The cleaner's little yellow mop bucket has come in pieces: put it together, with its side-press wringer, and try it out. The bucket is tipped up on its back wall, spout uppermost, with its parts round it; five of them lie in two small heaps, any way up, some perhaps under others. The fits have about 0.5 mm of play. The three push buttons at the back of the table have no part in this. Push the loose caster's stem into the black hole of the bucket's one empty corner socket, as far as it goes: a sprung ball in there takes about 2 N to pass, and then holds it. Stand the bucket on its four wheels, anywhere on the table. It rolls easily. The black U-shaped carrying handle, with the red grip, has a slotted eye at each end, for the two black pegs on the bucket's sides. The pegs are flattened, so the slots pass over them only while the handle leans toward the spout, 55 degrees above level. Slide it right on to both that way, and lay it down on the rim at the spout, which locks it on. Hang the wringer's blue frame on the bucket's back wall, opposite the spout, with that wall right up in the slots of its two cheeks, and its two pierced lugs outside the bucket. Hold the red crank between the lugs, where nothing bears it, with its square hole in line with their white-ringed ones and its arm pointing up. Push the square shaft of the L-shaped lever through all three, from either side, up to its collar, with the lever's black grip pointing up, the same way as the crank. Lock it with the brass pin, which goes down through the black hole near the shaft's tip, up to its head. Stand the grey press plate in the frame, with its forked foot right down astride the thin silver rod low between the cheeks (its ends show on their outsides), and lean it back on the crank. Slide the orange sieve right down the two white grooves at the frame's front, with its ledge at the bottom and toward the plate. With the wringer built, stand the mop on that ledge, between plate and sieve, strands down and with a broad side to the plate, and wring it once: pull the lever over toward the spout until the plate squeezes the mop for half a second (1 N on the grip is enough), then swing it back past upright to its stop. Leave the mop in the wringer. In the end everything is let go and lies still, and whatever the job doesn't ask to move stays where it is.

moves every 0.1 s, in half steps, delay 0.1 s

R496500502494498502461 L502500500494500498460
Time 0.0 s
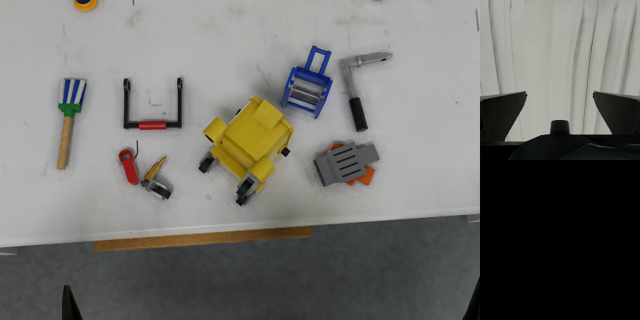C577 R571620249500499600400501500085 L444625246496501600400504496084

R492500503488496501461 L502502502488502495460
R475496510478486507475 L506496506475504486469
R459494515467476512494 L513492511466506476488
R438494524455464519500 L520490523454504465500
R428498531446460524500 L526496534445502458500
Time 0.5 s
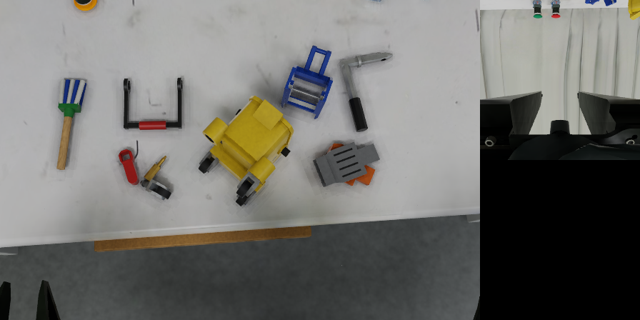C577 R566620251489517598401496490046 L445624248499520598401514496039

R423506539444462530500 L527502546441498456500
R423512541442464532500 L527510552439494456500
R425516545440466534500 L530522560437490458500
R427520547439468536500 L532530562437488460500
R429528547439472538500 L532548564434482462500
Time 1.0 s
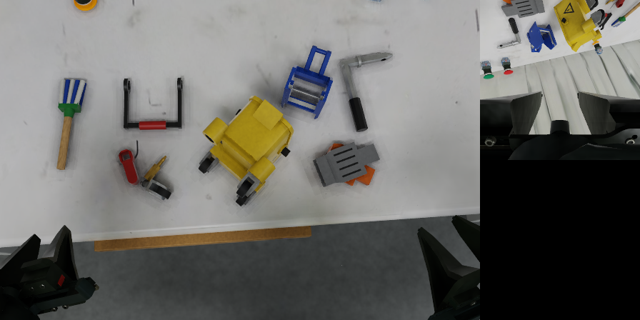C577 R548622262455552572411464471046 L451626261509564577411540477039

R433534548439476540500 L534558564434478465500
R435542550437480540500 L536576563434476471500
R436546552437482540500 L536588561434474473500
R441556548435484542500 L537606551431470479500
R443564546435488542500 L537616543431468483500
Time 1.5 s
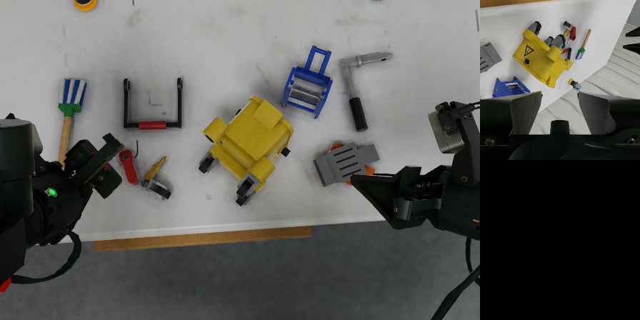C577 R533632276427561532433427486046 L459643278517591537429537440039

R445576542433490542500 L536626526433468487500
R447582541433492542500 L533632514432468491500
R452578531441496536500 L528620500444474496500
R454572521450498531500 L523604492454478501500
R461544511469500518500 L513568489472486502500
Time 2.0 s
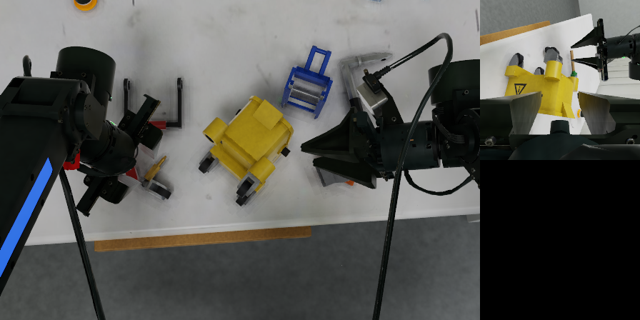C577 R521652287410544501457413524046 L466671285521598495449506414039

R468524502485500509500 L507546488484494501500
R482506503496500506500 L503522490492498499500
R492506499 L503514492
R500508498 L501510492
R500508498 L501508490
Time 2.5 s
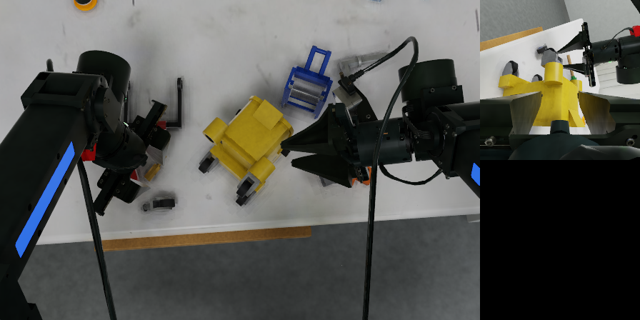C577 R516655288408539497462413531046 L467678284521597489452500412039

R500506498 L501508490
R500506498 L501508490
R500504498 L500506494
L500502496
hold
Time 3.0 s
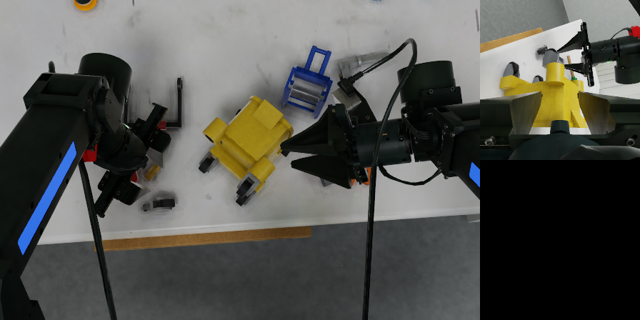C577 R516656287408539497463413532046 L467679283521597487452498412039

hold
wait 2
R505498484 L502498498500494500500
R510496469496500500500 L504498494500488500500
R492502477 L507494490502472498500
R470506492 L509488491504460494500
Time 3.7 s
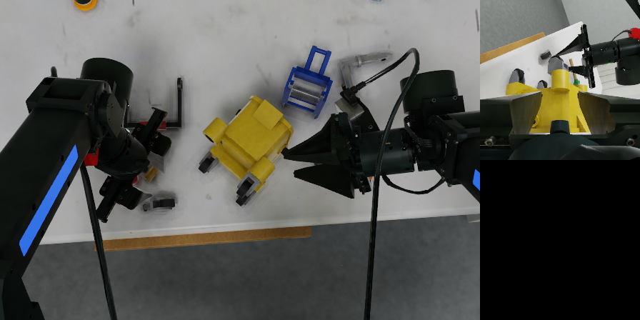C577 R517657284408538496463414535046 L468679281522597486457496410039

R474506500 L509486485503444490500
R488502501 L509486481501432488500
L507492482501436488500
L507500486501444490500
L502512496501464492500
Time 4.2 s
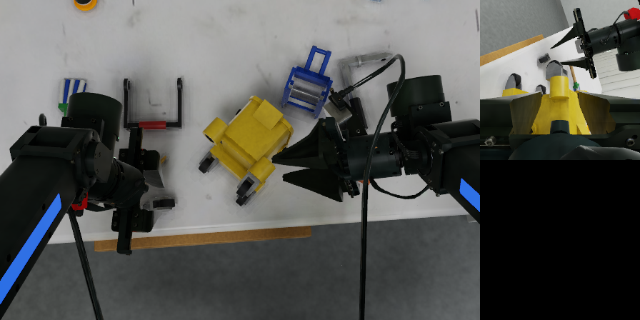C577 R513657283408538495463414535046 L471678274531595496499496400039

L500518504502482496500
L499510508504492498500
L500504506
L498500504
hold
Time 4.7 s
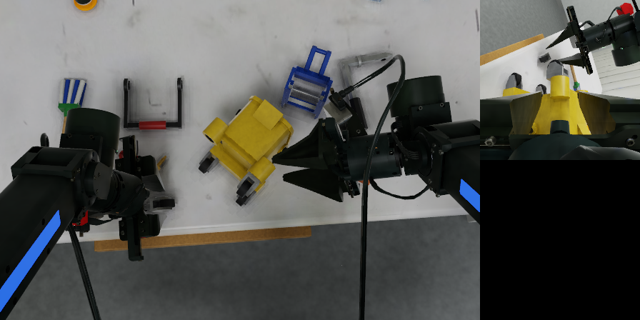C577 R513658283408538496463414534046 L471680274534594501511497401039

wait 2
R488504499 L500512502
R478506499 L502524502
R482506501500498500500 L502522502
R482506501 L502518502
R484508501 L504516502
